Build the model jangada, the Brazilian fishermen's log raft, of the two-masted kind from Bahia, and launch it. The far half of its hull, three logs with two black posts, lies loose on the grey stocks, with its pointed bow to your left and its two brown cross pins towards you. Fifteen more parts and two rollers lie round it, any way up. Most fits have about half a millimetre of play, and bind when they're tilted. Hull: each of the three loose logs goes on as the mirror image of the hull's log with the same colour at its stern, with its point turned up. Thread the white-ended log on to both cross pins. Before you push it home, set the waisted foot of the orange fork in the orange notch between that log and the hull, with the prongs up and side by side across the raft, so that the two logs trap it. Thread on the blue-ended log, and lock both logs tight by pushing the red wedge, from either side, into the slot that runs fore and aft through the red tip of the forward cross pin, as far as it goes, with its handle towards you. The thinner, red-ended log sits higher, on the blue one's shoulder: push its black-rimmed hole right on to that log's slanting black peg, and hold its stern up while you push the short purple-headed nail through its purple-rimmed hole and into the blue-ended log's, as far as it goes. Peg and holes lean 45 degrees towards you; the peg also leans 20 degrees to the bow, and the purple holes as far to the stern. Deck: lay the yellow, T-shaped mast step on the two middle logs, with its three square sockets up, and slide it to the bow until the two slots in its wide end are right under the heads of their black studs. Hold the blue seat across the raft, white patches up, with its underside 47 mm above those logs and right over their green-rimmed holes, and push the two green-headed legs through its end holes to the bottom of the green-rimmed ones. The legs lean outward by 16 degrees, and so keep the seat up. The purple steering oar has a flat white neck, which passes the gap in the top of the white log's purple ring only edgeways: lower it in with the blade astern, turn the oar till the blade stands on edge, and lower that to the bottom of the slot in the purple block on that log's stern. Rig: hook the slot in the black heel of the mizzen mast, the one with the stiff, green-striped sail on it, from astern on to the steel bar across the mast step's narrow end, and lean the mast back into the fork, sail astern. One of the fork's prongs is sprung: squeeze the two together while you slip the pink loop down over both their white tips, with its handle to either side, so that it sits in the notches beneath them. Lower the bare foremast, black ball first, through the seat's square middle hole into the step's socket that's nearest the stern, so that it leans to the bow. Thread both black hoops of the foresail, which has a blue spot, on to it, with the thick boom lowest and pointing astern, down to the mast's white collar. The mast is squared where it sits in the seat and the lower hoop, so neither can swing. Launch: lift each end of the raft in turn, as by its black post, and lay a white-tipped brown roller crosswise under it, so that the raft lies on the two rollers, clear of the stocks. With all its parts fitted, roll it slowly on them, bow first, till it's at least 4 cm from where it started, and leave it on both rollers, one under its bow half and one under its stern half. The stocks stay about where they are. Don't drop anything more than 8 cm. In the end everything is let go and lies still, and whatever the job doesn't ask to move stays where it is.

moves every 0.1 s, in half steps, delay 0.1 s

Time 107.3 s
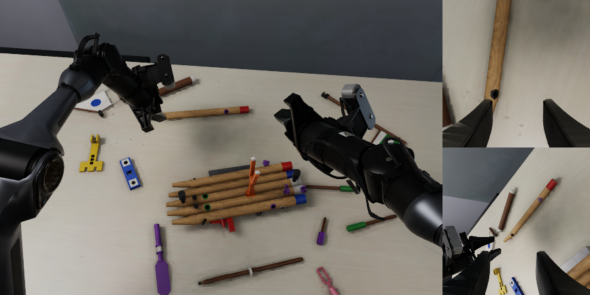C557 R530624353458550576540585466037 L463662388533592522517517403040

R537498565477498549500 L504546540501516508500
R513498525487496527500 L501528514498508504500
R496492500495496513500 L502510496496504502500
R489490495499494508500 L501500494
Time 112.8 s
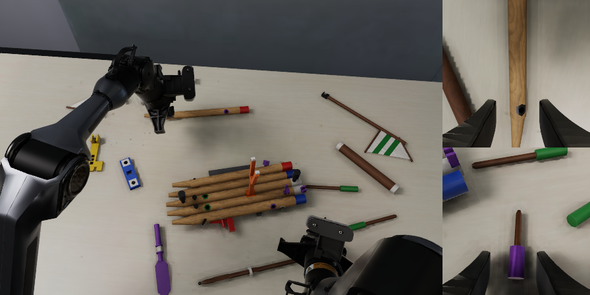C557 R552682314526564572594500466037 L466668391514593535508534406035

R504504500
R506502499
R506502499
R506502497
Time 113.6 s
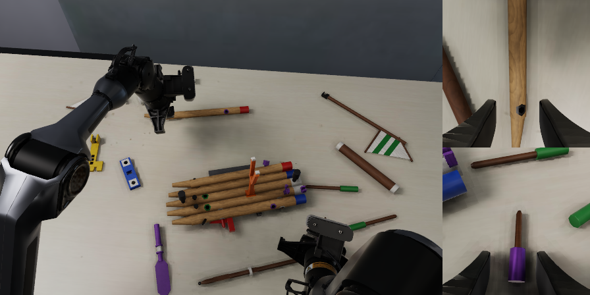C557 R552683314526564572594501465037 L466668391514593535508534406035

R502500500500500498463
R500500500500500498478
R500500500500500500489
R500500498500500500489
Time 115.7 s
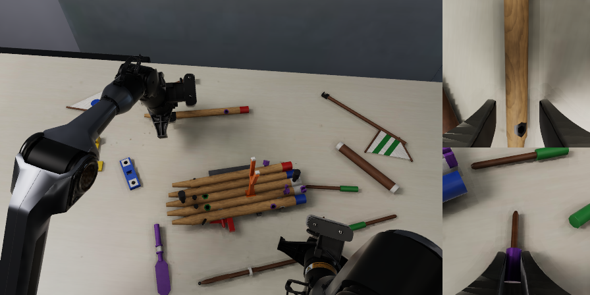C557 R552682314526564573594501466012 L466678395514593535508534406035

L505522512
L505522512
L505516510
L505506506
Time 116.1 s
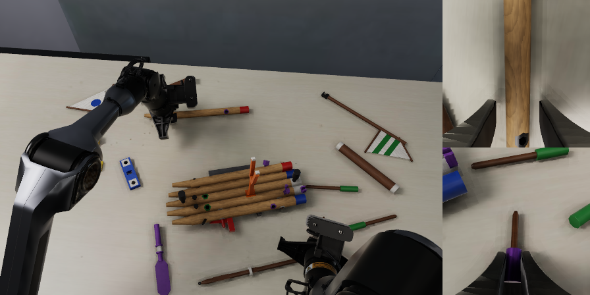C557 R552682314526564573594501466012 L466681396514593535508534406035

L504500502
L504500502
L504500502
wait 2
L504500502
hold
L504502500500500498465
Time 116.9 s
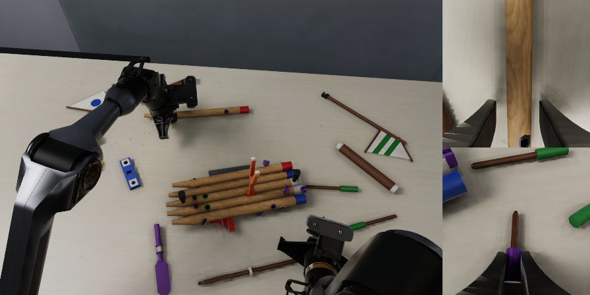C557 R552682314526564573594501466012 L466681396514593535508534406035

L502502500498500498465
L502504500498498498480
L502504498498498498482
L500504496498498500482
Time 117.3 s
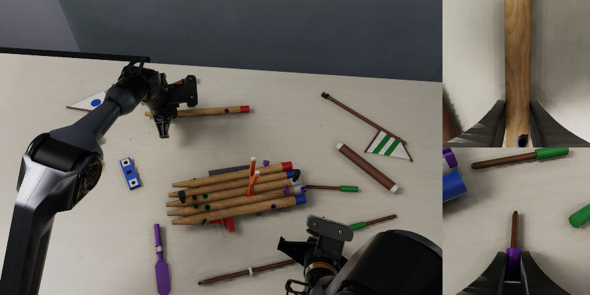C557 R552682314526564573594501466012 L467680397514592535508535407019

L500502496498498500482
L500504496
L500502496
L500502496
L500502498
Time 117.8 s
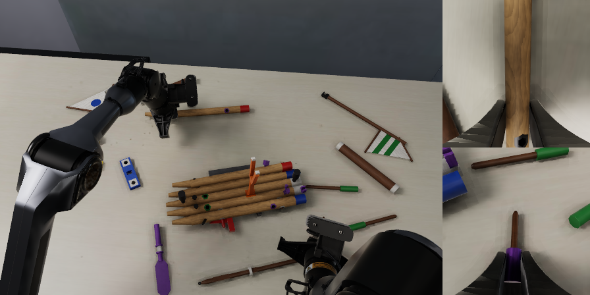C557 R552682314526564573594501466012 L467680397514592535508535407019

L500504498
L500502496
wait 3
R500498496498500504490 L498492498
R497494494499500510490 L494482501500500502490
R495468490503498530490 L494458499
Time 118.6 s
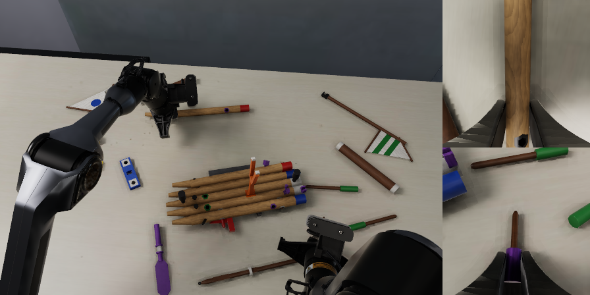C557 R552682314526564573594502465012 L467680396514593535509534406019

R493444489507498548490 L494434499504500502490
R494428477503488552490 L497398490510498501490
R495426466501476546490 L501368486518496498490
R498426456501466528490 L509348471523492494490
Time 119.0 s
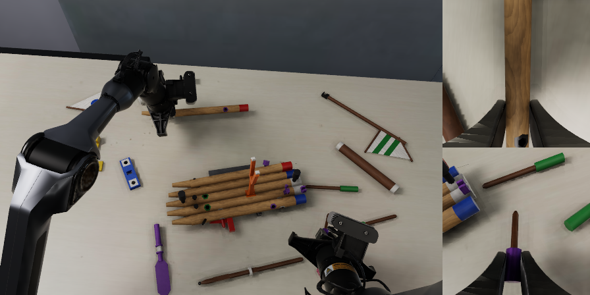C557 R552670311506565576591528469012 L466670393513593534510533406019

R499426450505460514490 L517346454525490491490
R499418452513450485490 L525356433523488490490
R503412451520444460490 L530364423523488490490
R507416451522442437490 L535378410523486486490
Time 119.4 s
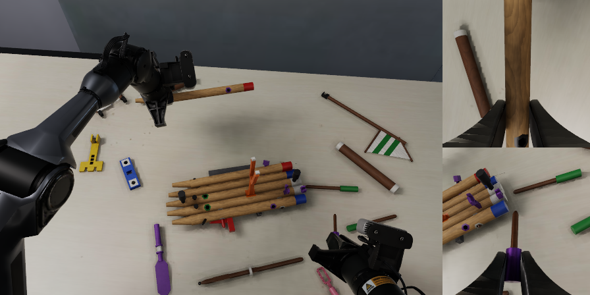C557 R552658305488560579593534489012 L468650384514590542517540410019

R509416453523444429490 L538388402522486484490
R509446469515464446490 L541406391520488482490
R508472483507482469490 L543418383518490480490
R506488495501494488490 L544440375514492478490
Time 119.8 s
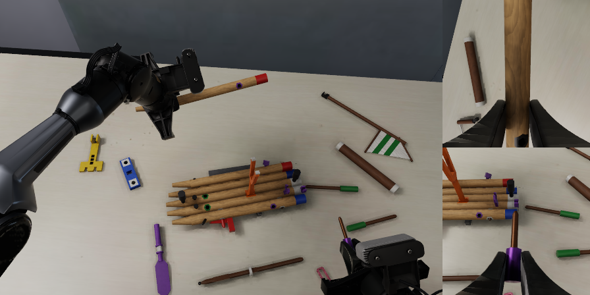C557 R552647298482554582598504518012 L474634365516585549527544415019

R502488502 L545456369512494479490
R502488504 L547482367508498481490
R502488502 L549502366506500481490
R502492502 L547528373501504486490
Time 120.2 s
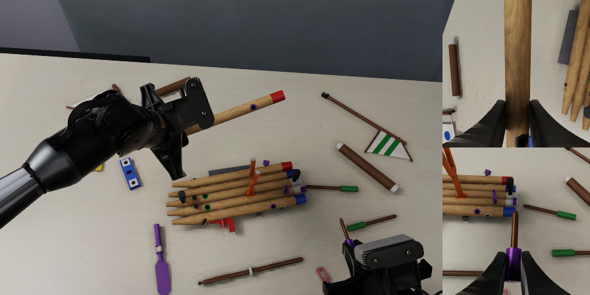C557 R553646298483555582598500520012 L481631339522583551534543416019

R500496500 L546546379497508488490
L543566389494510497490
L542580395492512503490
L537596410491512511490
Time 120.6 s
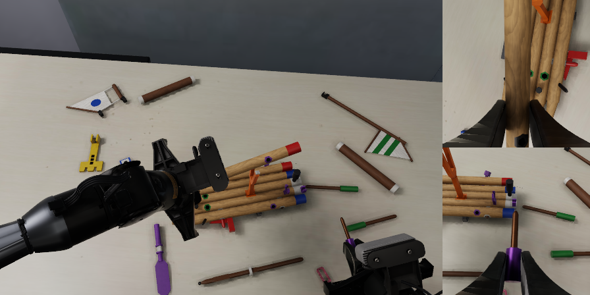C557 R553645298483555582598500520012 L487643318523586545531537413019

L534610422489512515490
L529618449490512521490
L525618467490510525490
L523586508496508517490
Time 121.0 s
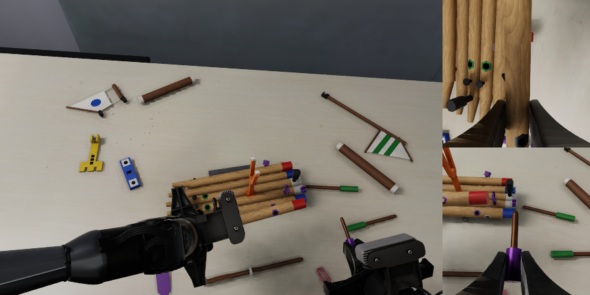C557 R553645298483555582598500520012 L490660307514591538524534409019

L522556540499506508490
L522522540502506500490
L523502530504506496490
L522492514503506494490
